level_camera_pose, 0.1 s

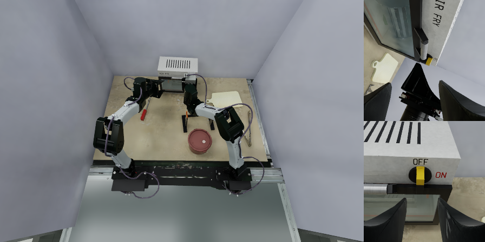R 64 770 701, 5 1 100, 100 -4 -5, 38. L -106 745 640, 39 38 84, 2 -91 41, 60. Camera 979, 2 88 47, 100 -2 0
R516693425505501600600496495038 L474686410539538584502409541060

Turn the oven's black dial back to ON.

R516692425506500600600496494038 L474687409539540583503409542060
